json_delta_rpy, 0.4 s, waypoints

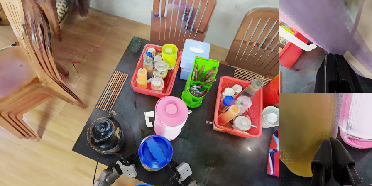R 213 -103 104, 77 61 -19, 61 -79 -5, 0. L 230 30 104, 62 -76 -20, -68 -39 -62, 0. Camera 59 16 1079, 44 2 -90, 3 -100 -1

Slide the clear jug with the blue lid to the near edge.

{"right": {"position": {"x": 4.8, "y": 42.1, "z": 8.0}, "rotation": {"roll": 1.9, "pitch": -1.5, "yaw": 3.8}}, "left": {"position": {"x": 3.5, "y": 18.1, "z": 6.0}, "rotation": {"roll": -0.9, "pitch": -3.3, "yaw": 4.2}}}
